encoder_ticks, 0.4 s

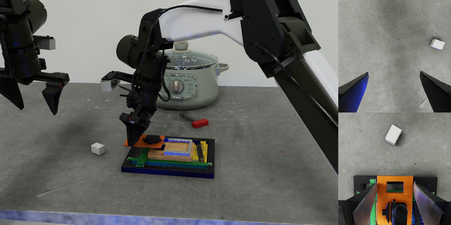R joints 50 134 118 -62 -8 -38, 318 97 48, 1 26 -97, 100 -4 0, 56. L joints -2 77 61 -57 -1 8, 283 296 121, 26 0 -97, -16 -99 -5, 77. Camera -338 -46 368, 93 9 -37, 10 -99 0
2611,3571,3396,1342,1957,1612,56,2031,2922,2743,1396,2035,2143,77

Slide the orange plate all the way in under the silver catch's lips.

2605,3555,3338,1388,1949,1608,46,2031,2922,2743,1396,2035,2143,76
